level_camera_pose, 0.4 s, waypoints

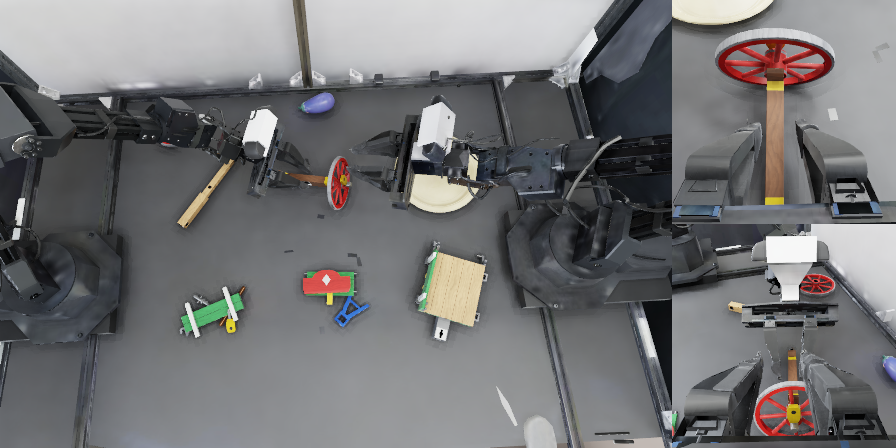R 29 617 310, -94 27 22, 23 -1 97, 29. L -64 757 341, 83 52 -18, -22 1 -98, 27. Camera 810, -1 95 31, 100 1 0
R507654327406527522523499597029 L484689335583552482478501402027

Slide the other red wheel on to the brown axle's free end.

R503658329411539523524497597036 L472680342581557511496524403038
